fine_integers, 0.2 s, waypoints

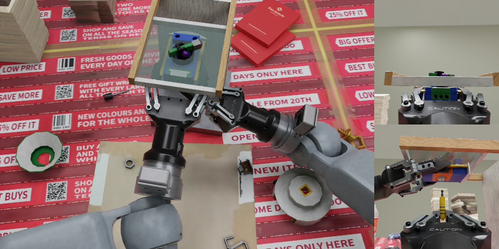R 578 -19 211, 34 88 34, 93 -36 0, 11. L 583 -20 298, 92 -27 29, -28 -96 0, 67. Camera 126 24 840, 51 -6 -86, -11 -99 0
57803,-1886,21108,-11613,-7984,-16642,1053,58275,-2023,29826,17341,-2446,23265,6655

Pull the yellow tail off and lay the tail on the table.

57804,-1888,21112,-11612,-7976,-16638,0,58296,-2029,29337,17478,-2522,23204,8044
